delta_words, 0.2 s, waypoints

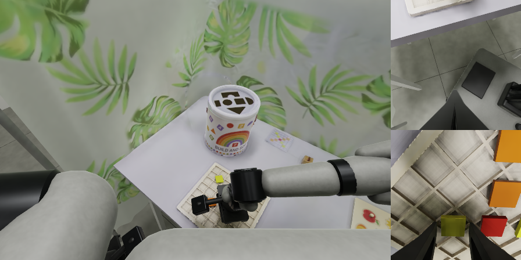R 100 598 223, 0 100 0, -12 0 99, 35. L -130 594 119, 60 71 37, 53 0 -85, 0. Base. Camera 619, 0 72 69, 100 0 0

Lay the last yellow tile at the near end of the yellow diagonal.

R up 1 cw 1 L right 0 tipaway 0 B500500500
